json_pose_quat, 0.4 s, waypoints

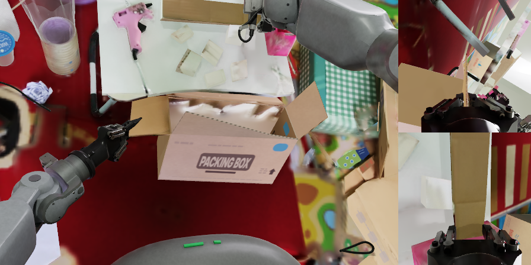R 779 -206 250, 51 -18 -84, 85 0 52, 44. L 492 125 191, 66 -71 -25, 53 20 82, 8. Camera 140 201 1079, 33 -23 -91, -8 -97 22
{"right": {"position": [0.779, -0.206, 0.250], "rotation": [0.254, 0.697, 0.659, 0.129], "gripper": 0.044}, "left": {"position": [0.492, 0.125, 0.191], "rotation": [0.608, 0.631, 0.479, 0.059], "gripper": 0.008}}

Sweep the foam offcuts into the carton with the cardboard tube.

{"right": {"position": [0.723, -0.205, 0.247], "rotation": [0.207, 0.703, 0.676, 0.082], "gripper": 0.029}, "left": {"position": [0.493, 0.125, 0.191], "rotation": [0.612, 0.631, 0.473, 0.060], "gripper": 0.001}}
